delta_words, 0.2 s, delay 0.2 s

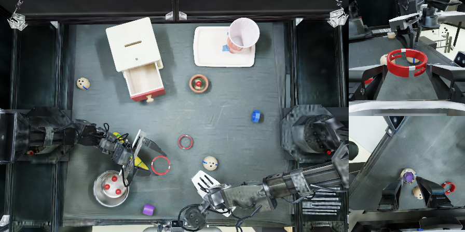R 91 800 -188, -19 97 -17, -69 0 73, 37. L -56 746 -97, 90 14 -42, -42 0 -91, 56. Camera 849, -1 100 8, 100 1 0

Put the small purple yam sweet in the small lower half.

R left 1 up 11 tipaway 0 close 37 L right 0 close 40
